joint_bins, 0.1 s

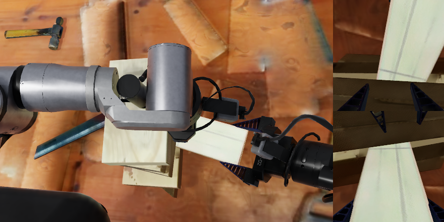R joints -43 -88 85 -102 -13 -42 -55, 293 -173 99, 24 91 -34, 97 -26 0, 89. L joints -110 19 -83 -82 -86 -82 -86, 340 -80 160, 11 2 -99, -99 5 -11, 56. Camera 145 -209 891, 27 23 -94, 7 -97 -22

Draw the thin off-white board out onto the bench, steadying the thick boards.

128 128 128 129 129 128 129 119 130 127 126 128 127 130 128 136
